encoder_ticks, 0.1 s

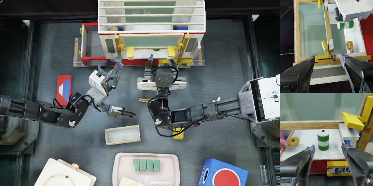R joints 2 28 14 -82 89 132, 195 -57 153, 99 -2 -11, -2 -100 2, 47. L joints -3 1 49 -60 -65 124, 157 73 210, 74 -67 -7, -5 4 -100, 47. Camera -147 20 976, 26 -1 -96, -2 -100 0
2073,2372,2207,1113,3057,3555,47,2014,2057,2606,1361,1314,3458,47

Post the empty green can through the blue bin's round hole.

2073,2374,2198,1111,3056,3554,48,2014,2057,2606,1361,1314,3458,48
